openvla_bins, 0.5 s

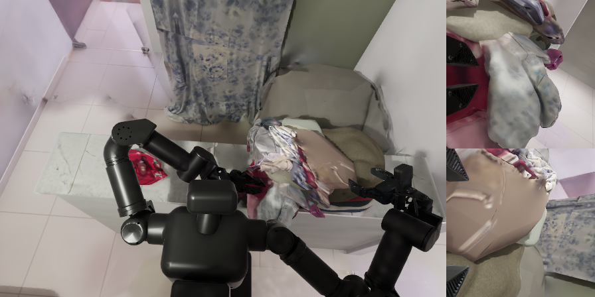R 516 99 1031, -36 -36 86, 90 -36 23, 103. L 160 165 1139, 84 24 50, -46 79 40, 25. Camera 1240, 2 -48 -88

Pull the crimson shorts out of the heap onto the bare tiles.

128 128 128 128 128 128 255 126 128 127 128 127 127 0
